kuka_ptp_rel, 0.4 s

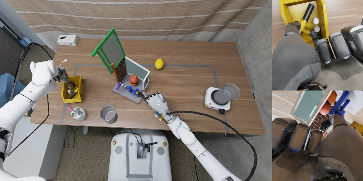R joints -65 -36 -32 -97 -78 1 -41, 478 -26 99, 73 43 -54, -52 -17 -84, 17, tips -51 -149 234, -50 -174 235, -26 -143 137, -5 -145 133, 14 -152 126. L joints 9 68 57 -99 25 44 -60, 527 439 108, -46 -4 -88, 64 67 -37, 31, tips -61 148 217, -60 189 218, -29 154 120, -8 155 117, 11 162 110. Camera 146 2 863, 42 2 -91, 2 -100 -2

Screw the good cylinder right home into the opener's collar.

R: PTP_REL {A1 -5.42, A2 2.57, A3 3.10, A4 -8.91, A5 9.35, A6 -2.77, A7 13.60}
R: GRIP(0.0)
L: GRIP(34.1)
